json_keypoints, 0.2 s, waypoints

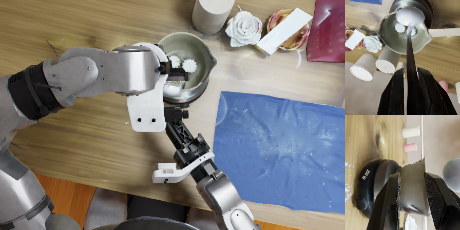R 238 21 110, 69 70 -18, 27 -2 96, 24. L 297 54 261, 32 -17 -93, -18 96 -23, 13. Camera 141 33 870, 14 -2 -99, 21 -98 5
{"right": {"points": [155.4, -63.3, 131.7, 232.5, 21.1, 89.1, 244.4, 20.2, 131.6]}, "left": {"points": [259.0, 74.5, 372.7, 294.5, 70.2, 257.0, 300.4, 38.3, 264.8]}}

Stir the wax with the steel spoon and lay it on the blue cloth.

{"right": {"points": [158.4, -47.1, 128.5, 236.3, 38.4, 88.0, 247.9, 36.2, 136.2]}, "left": {"points": [262.6, 65.6, 373.8, 305.7, 58.5, 261.5, 308.3, 39.1, 265.6]}}
